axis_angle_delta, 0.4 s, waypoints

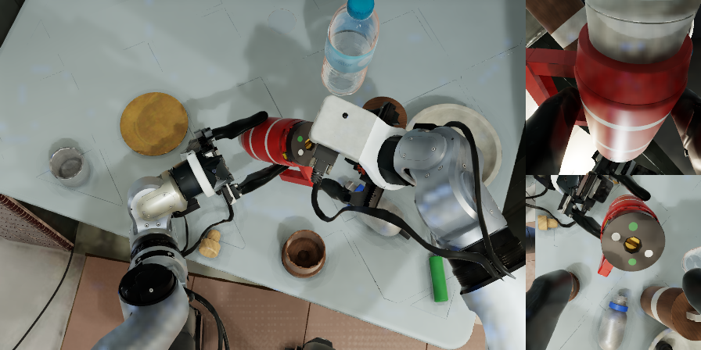R 349 -72 209, 26 55 -79, 95 -27 12, 70. L 386 7 116, 57 -82 9, 63 50 59, 59. Camera 87 -28 937, 30 4 -95, 15 -99 0

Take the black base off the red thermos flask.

right position: 0.3 0.7 0.6; rotation: 0.26 -0.97 0.00 1.6; gripper: 7.1
left position: 0.0 0.0 0.0; rotation: -0.54 -0.76 -0.36 0.4; gripper: 4.6
